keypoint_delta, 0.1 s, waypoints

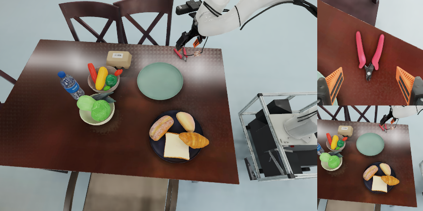R 163 717 745, -14 94 32, 92 1 39, 99. Camera 797, 0 89 45, 100 0 0

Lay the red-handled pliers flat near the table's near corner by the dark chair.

R492508509507501506502500495
